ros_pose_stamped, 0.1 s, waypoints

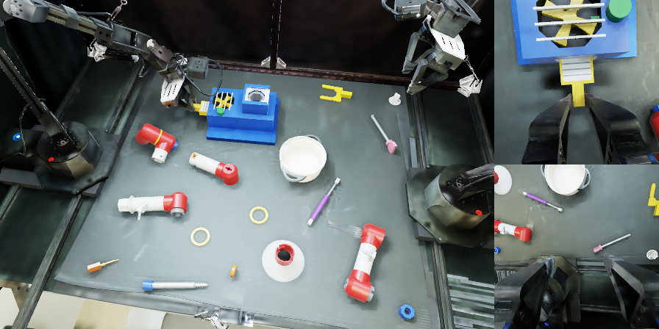R 142 -298 276, -14 33 -93, 99 -4 -17, 63. L 216 208 39, 1 -41 -91, -100 -3 0, 13. Camera -426 -59 777, 53 9 -84, 15 -99 -2
right_pose: {position: {x: 0.1419, y: -0.2983, z: 0.2758}, orientation: {x: -0.718, y: -0.671, z: -0.062, w: 0.174}}
right_gripper: {position: 0.0626}
left_pose: {position: {x: 0.2156, y: 0.2077, z: 0.0388}, orientation: {x: 0.701, y: -0.682, z: 0.152, w: 0.147}}
left_gripper: {position: 0.0132}

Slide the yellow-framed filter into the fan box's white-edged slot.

right_pose: {position: {x: 0.1419, y: -0.2991, z: 0.2752}, orientation: {x: -0.718, y: -0.672, z: -0.060, w: 0.174}}
left_pose: {position: {x: 0.2164, y: 0.1948, z: 0.0393}, orientation: {x: 0.702, y: -0.680, z: 0.153, w: 0.147}}
left_gripper: {position: 0.0000}
